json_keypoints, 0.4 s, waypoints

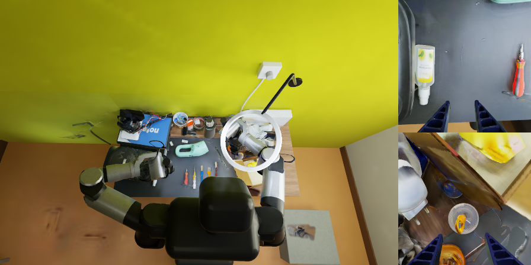R 396 -217 99, -24 -40 -89, -87 50 1, 47. L 260 246 151, 14 0 -99, 0 -100 0, 29. Camera 61 57 1308, 36 -1 -93, 2 -100 1
{"right": {"points": [424.8, -169.2, 205.5, 425.3, -233.7, 98.9, 367.4, -200.4, 99.5]}, "left": {"points": [243.0, 245.9, 270.1, 259.6, 221.6, 151.2, 259.8, 270.5, 151.3]}}

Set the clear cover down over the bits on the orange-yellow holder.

{"right": {"points": [415.9, -183.5, 175.1, 416.1, -247.9, 68.7, 359.2, -215.2, 69.1]}, "left": {"points": [243.1, 246.0, 270.0, 259.6, 221.5, 151.1, 259.8, 270.9, 151.2]}}
